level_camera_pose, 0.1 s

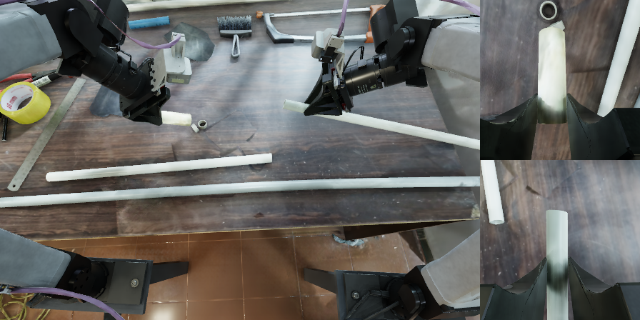R 136 459 307, -84 54 6, 13 10 99, 21. L -192 451 287, 45 89 6, 22 -4 -97, 28. Camera 540, -3 93 37, 100 3 0
R534615327416554506513510599021 L452613322545589506522496403028

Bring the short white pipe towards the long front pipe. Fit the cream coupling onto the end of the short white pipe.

R538610320412548503505502600000 L453611324531595507523500403000
